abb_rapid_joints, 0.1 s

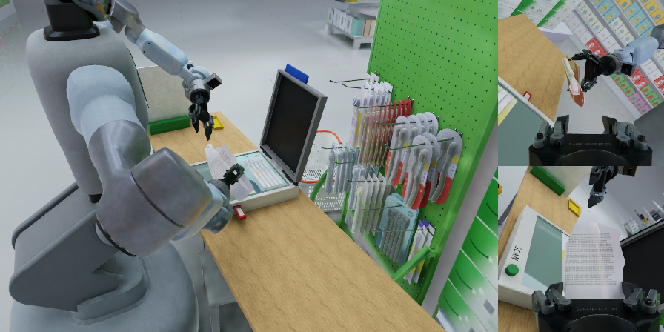R joints 24 2 -109 131 -4 8 16, 311 -97 618, 54 75 -37, 69 -13 72, 84. L joints 141 25 -77 -98 -89 16 67, 303 101 670, -30 -91 -30, -68 -2 74, 50. Camera -36 -909 1229, 38 75 -54, 89 -45 0
T_ROB_R: MoveAbsJ [23.9,1.7,-108.6,130.7,-3.9,8.3,16.3], vmax, fine, tool0;
T_ROB_R: g_MoveTo 83.8;
T_ROB_L: MoveAbsJ [141.1,25.1,-77.3,-98.4,-88.8,16.4,66.6], vmax, fine, tool0;
T_ROB_L: g_MoveTo 50.5;

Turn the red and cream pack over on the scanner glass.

T_ROB_R: MoveAbsJ [17.9,4.1,-113.5,123.6,-20.5,10.3,40.3], vmax, fine, tool0;
T_ROB_R: g_MoveTo 42.9;
T_ROB_L: MoveAbsJ [142.8,26.7,-77.7,-98.7,-89.9,15.5,65.8], vmax, fine, tool0;
T_ROB_L: g_MoveTo 49.9;
